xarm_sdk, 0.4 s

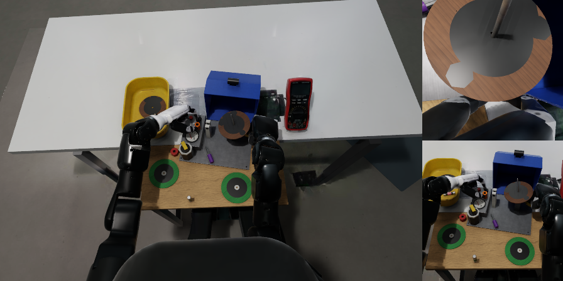R 532 -115 56, 25 29 -92, 95 -24 18, 0, tips -6 97 165, -6 127 173, -16 96 119, -34 97 119, -51 98 109. L 562 62 65, -16 -66 -74, 97 -25 1, 17, tips -13 97 169, -14 142 176, 1 103 121, 22 107 121, 38 109 117. Camera 154 -11 853, 40 3 -91, -2 -100 -5
right.set_servo_cartesian([531.6, -114.8, 56.3, 168.7, -19.5, 79.7])
right.set_gripper_position(0)
right.move_thumb(-5.6, 97.2, 165.0)
right.move_index(-5.5, 126.6, 173.2)
right.move_middle(-16.3, 96.4, 119.1)
right.move_ring(-33.9, 97.2, 118.6)
right.move_little(-50.8, 97.6, 108.6)
left.set_servo_cartesian([561.7, 61.6, 64.8, 179.6, 42.6, 75.5])
left.set_gripper_position(152)
left.move_thumb(-13.4, 97.4, 168.6)
left.move_index(-14.4, 141.7, 175.8)
left.move_middle(1.1, 103.1, 121.5)
left.move_ring(21.8, 106.9, 120.9)
left.move_little(37.6, 109.4, 117.4)

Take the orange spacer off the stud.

right.set_servo_cartesian([530.6, -113.8, 52.1, 169.8, -19.5, 79.4])
right.move_thumb(-5.5, 97.1, 165.1)
right.move_index(-5.5, 126.3, 173.1)
left.set_servo_cartesian([561.9, 62.5, 56.7, 179.5, 42.5, 75.7])
left.set_gripper_position(5)
left.move_thumb(-13.4, 97.3, 168.7)
